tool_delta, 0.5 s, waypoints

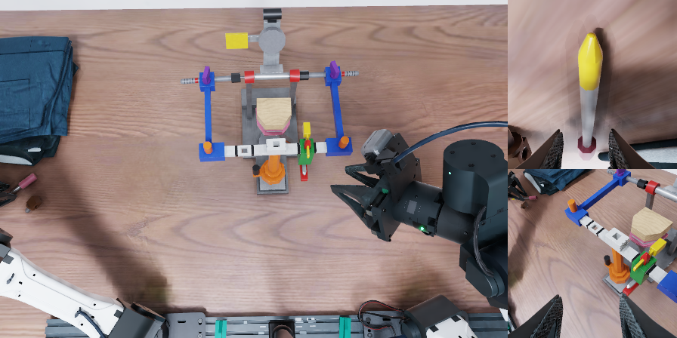R 130 581 188, -72 52 47, 62 16 77, 36. L -528 874 256, 42 84 34, -65 1 76, 29. Camera 891, 0 94 33, 100 0 0

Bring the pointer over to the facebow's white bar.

R503500497499502499500 L500500502501501502499
